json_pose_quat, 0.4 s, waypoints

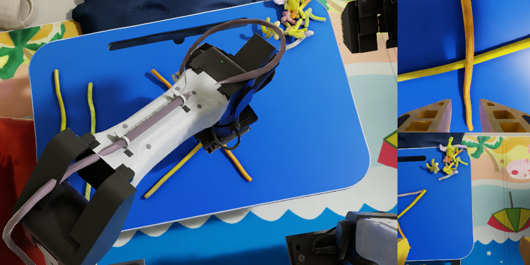R 269 -271 303, 46 -1 -89, 1 -100 1, 94. L 226 -40 52, -1 0 -100, 39 -92 0, 23. Camera 5 2 847, 28 -1 -96, -15 -99 -4
{"right": {"position": [0.269, -0.271, 0.303], "rotation": [0.004, 0.971, 0.004, 0.239], "gripper": 0.094}, "left": {"position": [0.226, -0.040, 0.052], "rotation": [0.001, -0.980, -0.199, 0.004], "gripper": 0.023}}

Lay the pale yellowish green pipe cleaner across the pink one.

{"right": {"rotation": [0.003, 0.971, 0.003, 0.240]}, "left": {"position": [0.241, 0.123, 0.083], "rotation": [-0.005, -1.000, 0.015, 0.004]}}
